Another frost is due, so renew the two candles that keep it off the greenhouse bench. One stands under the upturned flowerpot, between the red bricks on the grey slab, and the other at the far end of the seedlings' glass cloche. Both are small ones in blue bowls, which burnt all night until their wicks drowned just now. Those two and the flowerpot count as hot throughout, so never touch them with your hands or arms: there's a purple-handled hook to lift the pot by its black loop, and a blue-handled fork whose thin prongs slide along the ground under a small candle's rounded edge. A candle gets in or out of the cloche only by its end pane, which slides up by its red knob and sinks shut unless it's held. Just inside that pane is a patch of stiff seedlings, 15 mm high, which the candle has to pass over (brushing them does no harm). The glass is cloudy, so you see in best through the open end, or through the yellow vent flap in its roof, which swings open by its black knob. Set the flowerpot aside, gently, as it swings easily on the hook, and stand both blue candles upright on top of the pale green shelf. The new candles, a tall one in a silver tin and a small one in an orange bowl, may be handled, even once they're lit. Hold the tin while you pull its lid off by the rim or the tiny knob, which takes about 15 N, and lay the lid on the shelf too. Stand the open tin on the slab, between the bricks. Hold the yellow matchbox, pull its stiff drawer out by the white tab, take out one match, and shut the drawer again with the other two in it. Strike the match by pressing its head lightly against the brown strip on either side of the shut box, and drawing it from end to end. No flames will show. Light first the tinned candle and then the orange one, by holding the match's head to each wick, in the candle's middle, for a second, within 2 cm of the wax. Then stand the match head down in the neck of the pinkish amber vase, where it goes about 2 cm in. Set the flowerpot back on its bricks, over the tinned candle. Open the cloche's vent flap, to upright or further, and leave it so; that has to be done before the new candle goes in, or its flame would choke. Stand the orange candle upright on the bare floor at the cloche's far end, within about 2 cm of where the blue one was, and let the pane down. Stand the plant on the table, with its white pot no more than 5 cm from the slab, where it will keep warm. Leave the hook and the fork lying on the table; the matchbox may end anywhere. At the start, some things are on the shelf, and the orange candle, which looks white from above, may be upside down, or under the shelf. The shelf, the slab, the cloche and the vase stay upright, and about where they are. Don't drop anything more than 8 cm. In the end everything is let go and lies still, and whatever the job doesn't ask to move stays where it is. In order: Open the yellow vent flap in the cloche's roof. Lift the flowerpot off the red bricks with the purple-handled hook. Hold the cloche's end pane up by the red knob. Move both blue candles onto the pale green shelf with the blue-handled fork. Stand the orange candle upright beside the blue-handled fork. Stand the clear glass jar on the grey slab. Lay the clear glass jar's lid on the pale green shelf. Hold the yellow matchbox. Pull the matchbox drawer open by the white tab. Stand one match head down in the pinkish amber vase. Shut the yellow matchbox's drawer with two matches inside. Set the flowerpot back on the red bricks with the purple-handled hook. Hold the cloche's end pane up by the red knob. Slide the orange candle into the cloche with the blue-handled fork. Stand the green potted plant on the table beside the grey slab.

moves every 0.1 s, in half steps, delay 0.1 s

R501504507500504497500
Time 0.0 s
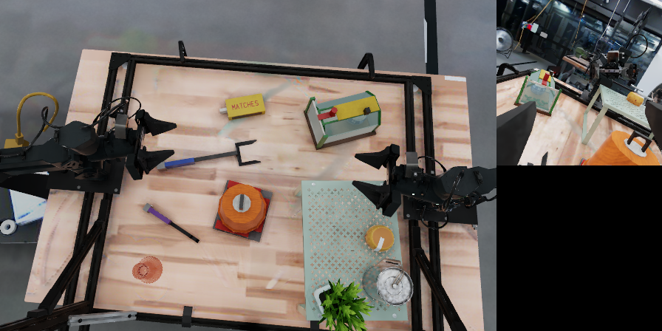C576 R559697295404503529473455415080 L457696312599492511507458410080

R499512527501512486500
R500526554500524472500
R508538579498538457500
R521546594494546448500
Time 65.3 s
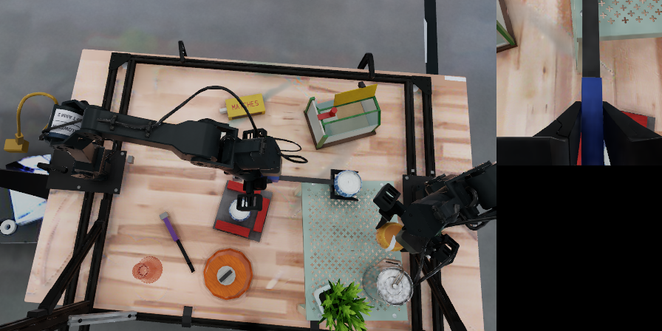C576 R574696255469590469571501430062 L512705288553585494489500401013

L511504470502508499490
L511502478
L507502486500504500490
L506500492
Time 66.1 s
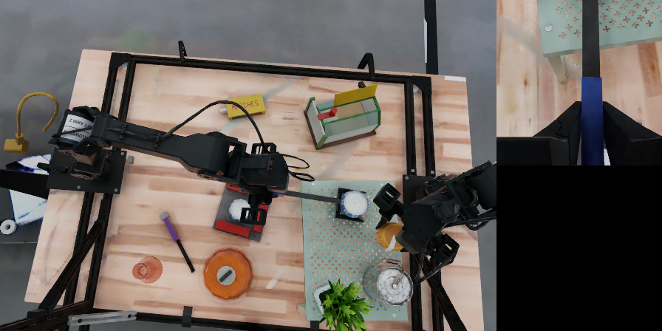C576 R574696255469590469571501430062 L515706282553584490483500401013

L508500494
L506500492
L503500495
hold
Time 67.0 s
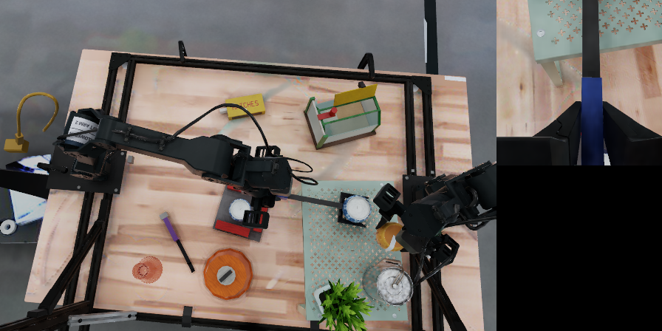C576 R574696255469590469571501430062 L517709280552585490481500402013

L500520500501500507490
L496510501
L488506502
L475506505
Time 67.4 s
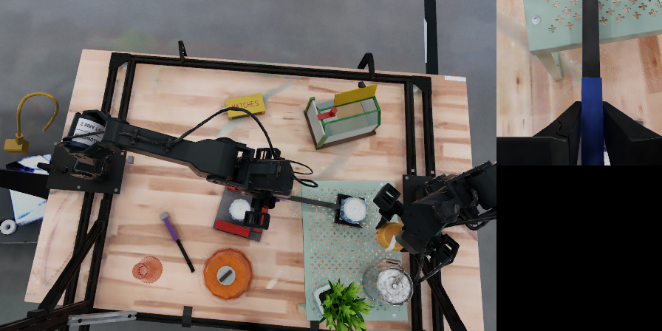C576 R574696255469590469571501430062 L516711280549586490481500402013

L467506507
L462504508
L461504506
L461502506
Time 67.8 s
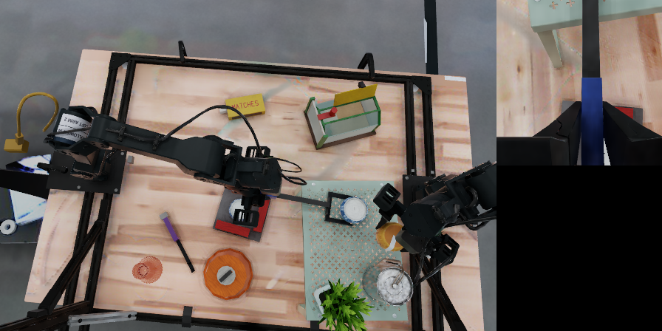C576 R574696255469590469571501430062 L509711282549586490481500402013

L461502506
L459488507499500498490
L458474509500500497490
L446476513500504497490
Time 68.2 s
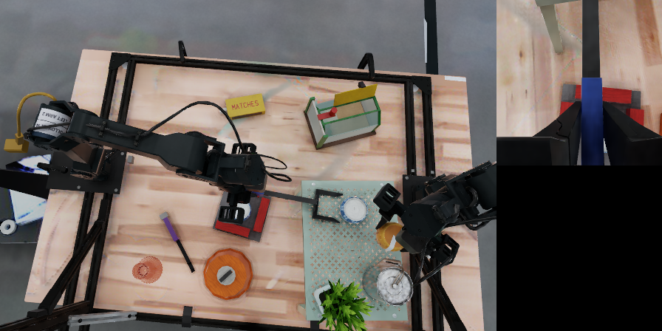C576 R574696255469590469571501430062 L501708283551586490481499402013

L434484518
L449494516501504502490
L446502513501506502490
L436512514500508503490
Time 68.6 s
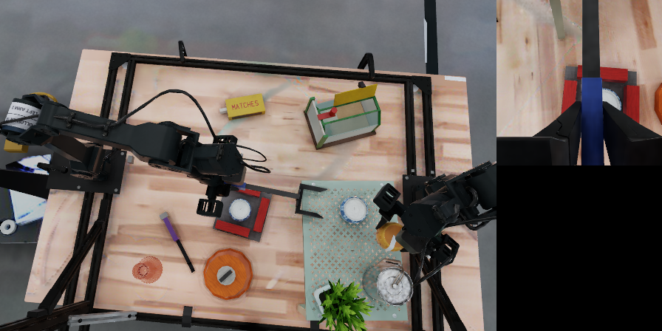C576 R574696255469590469571501430062 L491706286551585489479500402013

L427516518500508503490
L456510510
L458518509500506500490
L446526513500508500490
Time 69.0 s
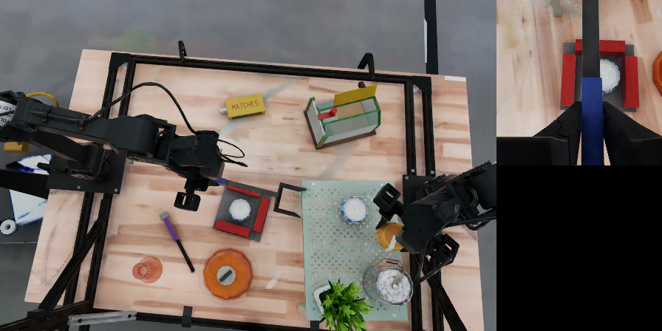C576 R574696255469590469571501430062 L480707289550586486474499403013

L433534519501510502490
L459522510501506502490
L464526509501506502490
L453536515501508502490
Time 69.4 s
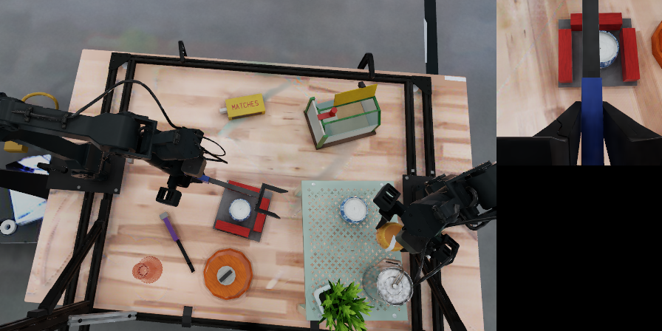C576 R574696255469590469571501430062 L469712292549586484469499405013

L440546518501508502490
L462530511
L465530511501504502490
L456538516500506500490
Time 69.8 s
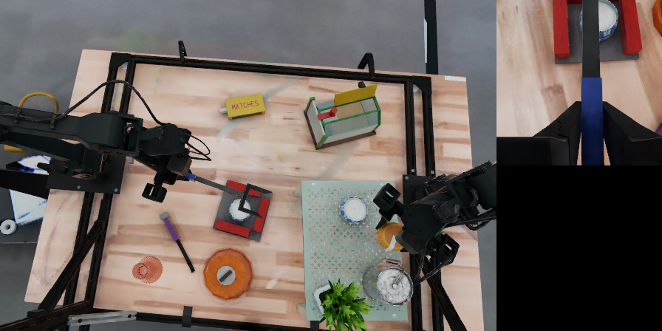C576 R574696255469590469571501430062 L460719295548586482466500406013

L444550520501508502490
L465532511
L466528510
L459532510498502501490
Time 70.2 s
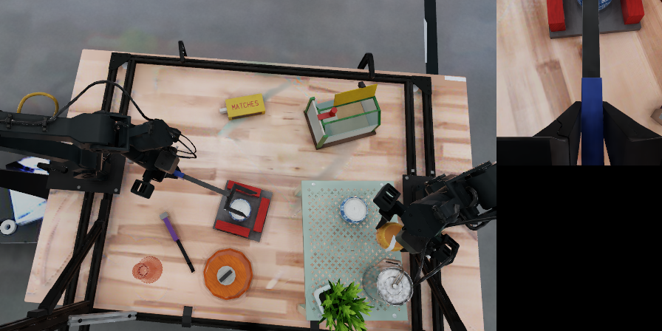C576 R574696255469590469571501430062 L453725297547586481462500408013

L456538513500504503490
L466530510
L475522505
L480518504
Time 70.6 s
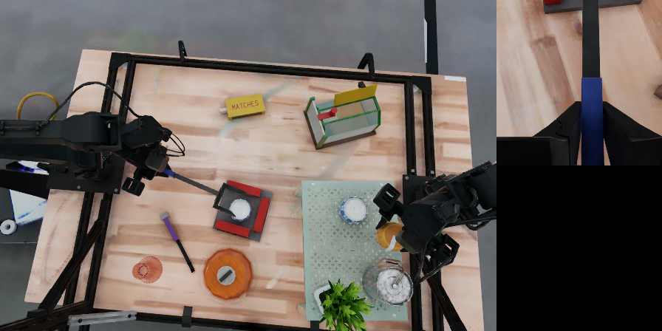C576 R574696255469590469571501430062 L445731300546586480460500408013

L481516502
L483516504
L487512503
L490510503501502502490
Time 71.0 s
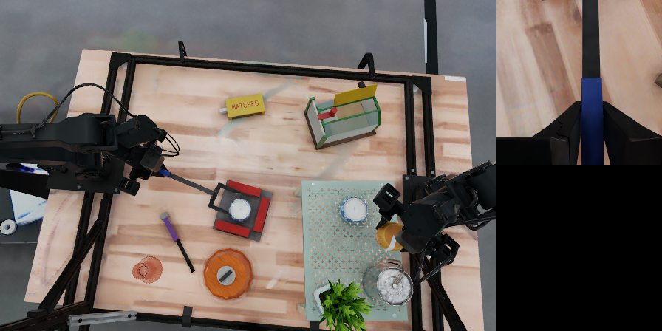C576 R574696255469590469571501430062 L442734300547586479460500408013

L491508502
L491506502
L490508500
L490510500
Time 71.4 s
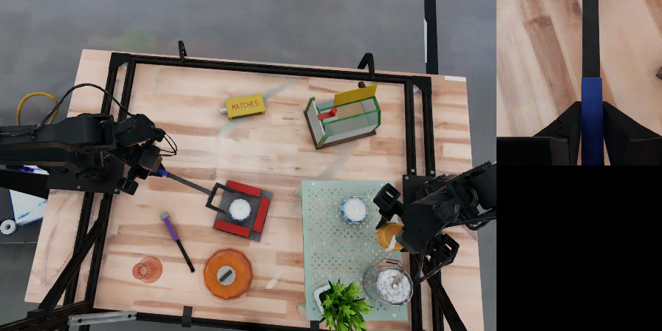C576 R574696255469590469571501430062 L440735301546586480460500408013

L493506501
L497504500
hold
hold
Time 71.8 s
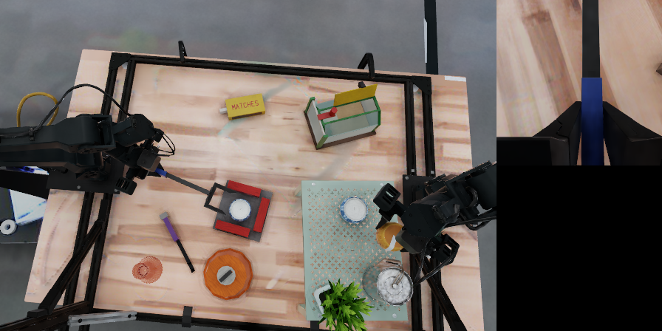C576 R574696255469590469571501430062 L440736301546586479459500409013

hold
hold
L497510490498496501490
L496518480498492501490
L497530468498486504490
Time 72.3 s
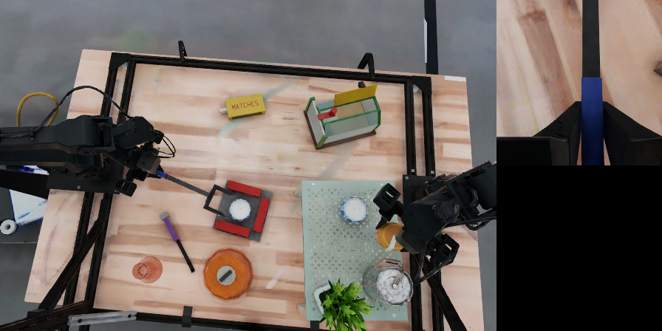C576 R574696255469590469571501430062 L439737299546586479460499408013

L499538464498482504490
L507540476500488503490
L512538490
L522528495
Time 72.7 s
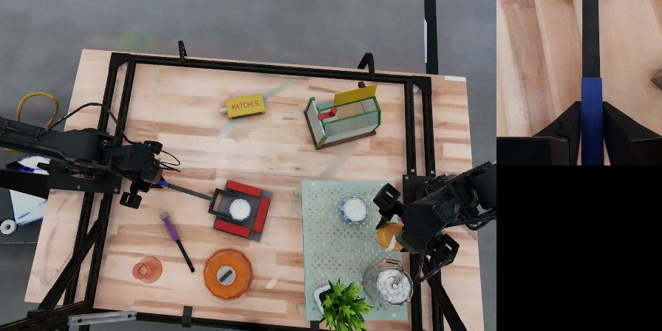C576 R574696255469590469571501430062 L440745294547587484469499405013

L525522492
L529510491
L531502490
L534500490
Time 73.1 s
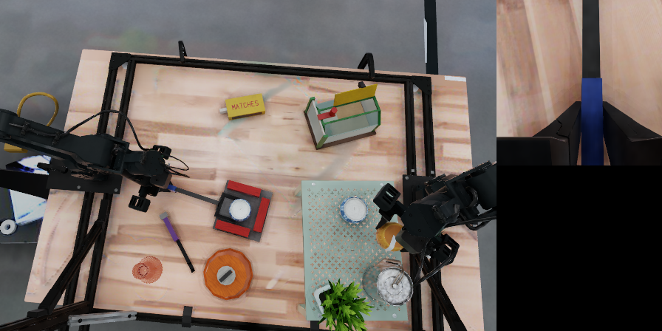C576 R574696255469590469571501430062 L444748293545588484468499405013

L534500490
L528498493
L523498494
L515496496
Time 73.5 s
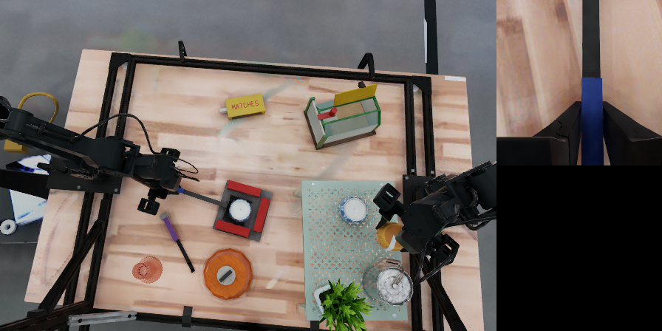C576 R574696255469590469571501430062 L450748291545588484468499405013

L510492497
L504476499500500497490
L500462500
L499456498497498497490
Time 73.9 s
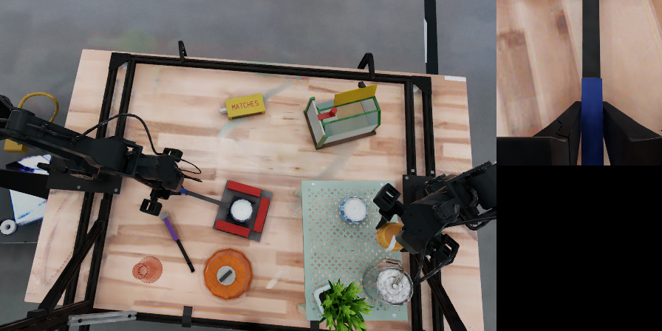C576 R574696255469590469571501430062 L452745291545588484468499405013

L502454496
L517446486
L528440477
L546424470500498497490
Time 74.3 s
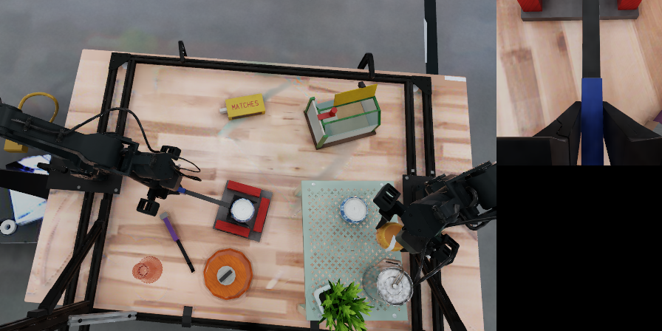C576 R574696255469590469571501430062 L454734288546587483468499405013

L556414467
L565408469500498497490
L571410473
L578416475499496496490
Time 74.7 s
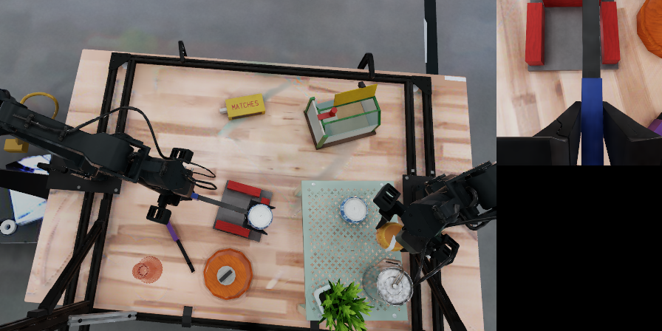C576 R574696255469590469571501430062 L465719282547587484469499405013

L582424471
L578448472
L571464476
L563476479
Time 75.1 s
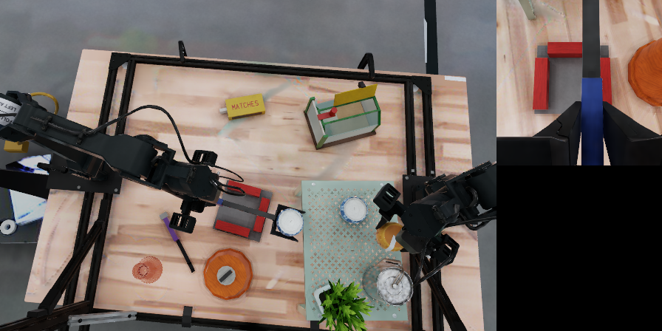C576 R574696255469590469571501430062 L481707277548586485471499404013

L541484487499498498490
L535494489
L535500489
L538496489
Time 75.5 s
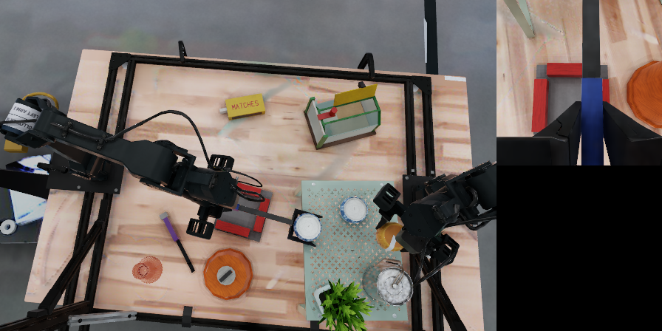C576 R574696255469590469571501430062 L491706273548586485472499404013

L529498491
L523500494
L515498496
L513498497
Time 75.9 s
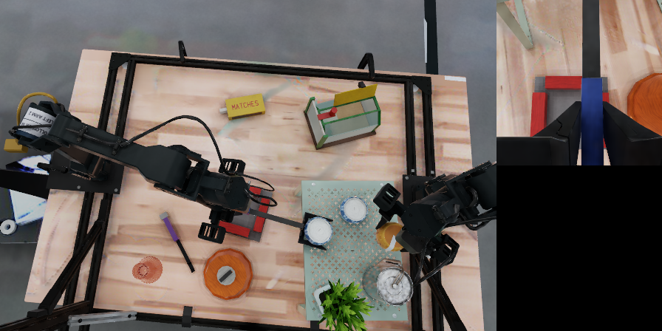C576 R574696255469590469571501430062 L495706272548586485472499404013

L513500497
L510500497
L510500497
L512500498
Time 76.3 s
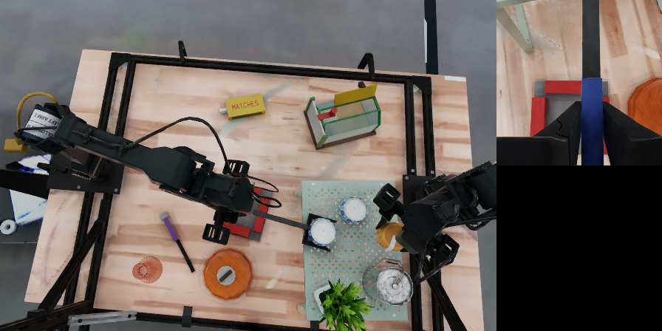C576 R574696255469590469571501430062 L497706271548586485472499404013

L512500498
L509498498500498497490
L504498499
hold
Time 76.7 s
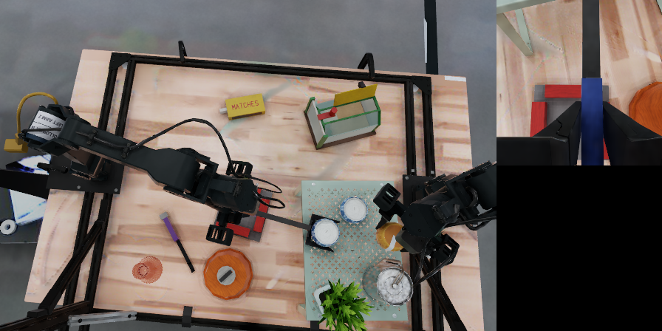C576 R574696255469590469571501430062 L499707271549586485472499404013

hold
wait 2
L501512502500500503490
L503526500501500504490
L502524499502500506490
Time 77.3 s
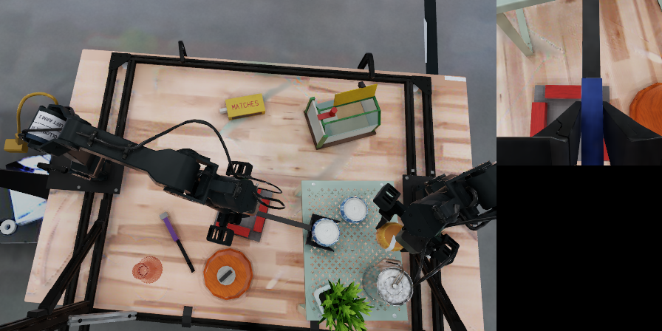C576 R574696255469590469571501430062 L499708271548586486473499404013

L502518499
L499508498
L496506501
L481504505
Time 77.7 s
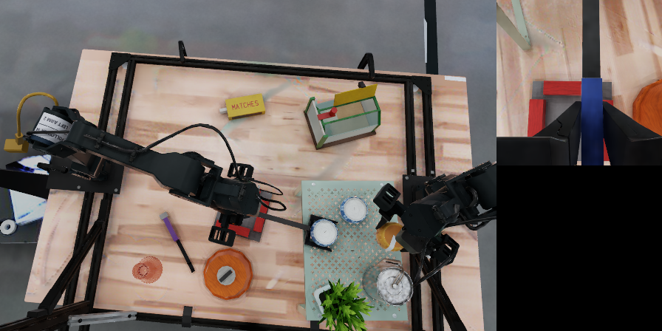C576 R574696255469590469571501430062 L499712271546588486472500404013

L471502509500500503490
L465502508
L464500509
L464502509
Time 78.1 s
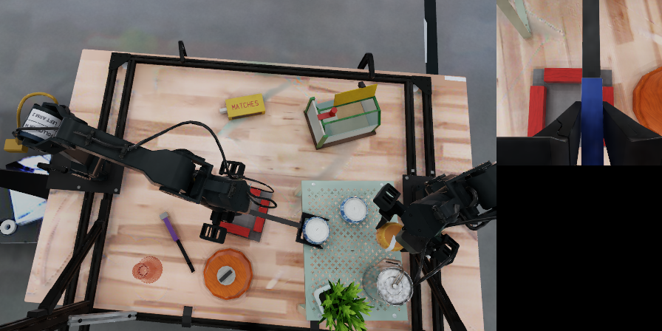C576 R574696255469590469571501430062 L492712273545588487473499404013

L465502511
L462492511
L462482511500500497490
L453482518499496496490
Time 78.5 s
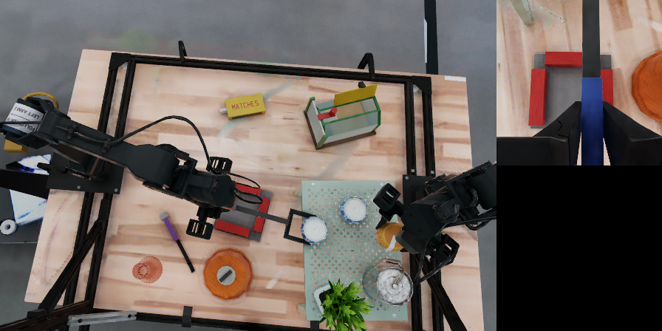C576 R574696255469590469571501430062 L486710275546588486472499404013

L445488527497490497490
L446510539500486500490
L452530545501482502490
L456540547501482502490
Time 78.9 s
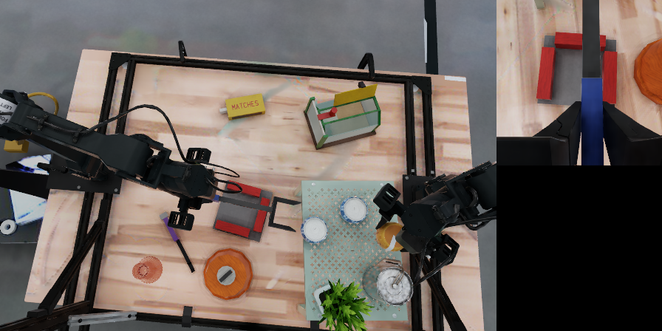C576 R574696255469590469571501430062 L476710281548587489479499402013

L460544546500482500490
L464548545500484500490
L464552545498484501490
L479530525498490501490
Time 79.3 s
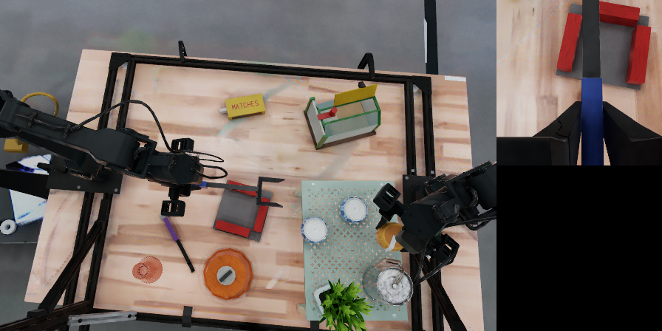C576 R574696255469590469571501430062 L467719291549587496492500400013

L479532525500492500490
L475542533500490500490
L466556544501486502490
L479532525500490500490
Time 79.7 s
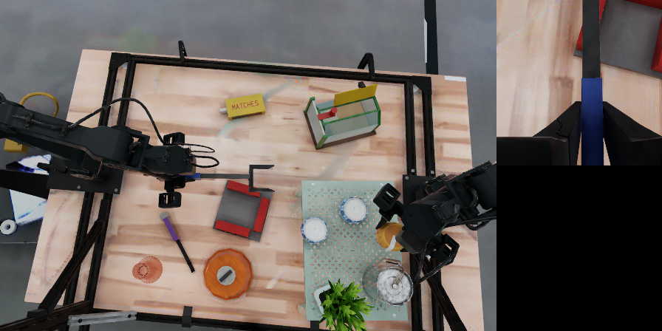C576 R574696255469590469571501430062 L462727298549587500501500400013

L479532525500492500490
L474540534500490500490
L464554545501486502490
L479532525501492502490
